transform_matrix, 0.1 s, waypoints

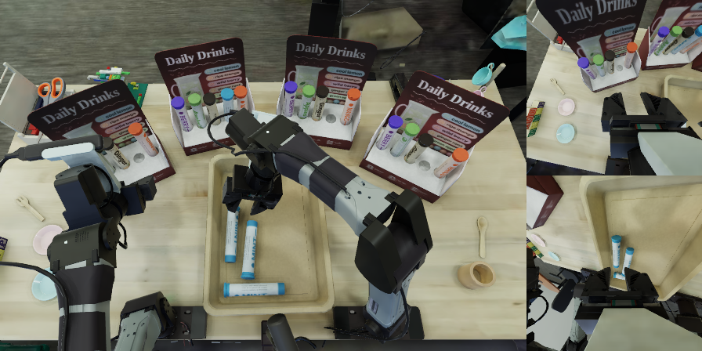R 238 61 121, -16 32 -93, -2 -95 -32, 35. L 285 317 180, 71 13 -69, 17 -99 -2, 49. Camera -13 3 844, 43 1 -90, 0 -100 -2
right matrix: 0.986 -0.018 -0.164 0.238 0.036 -0.947 0.318 0.061 -0.161 -0.320 -0.934 0.121; gripper: 0.035
left matrix: 0.681 0.171 0.712 0.285 0.107 -0.985 0.134 0.317 0.724 -0.015 -0.690 0.180; gripper: 0.049

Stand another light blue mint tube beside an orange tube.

right matrix: 0.978 -0.029 -0.204 0.231 0.036 -0.952 0.305 0.065 -0.203 -0.306 -0.930 0.116
left matrix: 0.680 0.135 0.721 0.277 0.083 -0.991 0.107 0.314 0.729 -0.013 -0.684 0.184; gripper: 0.050
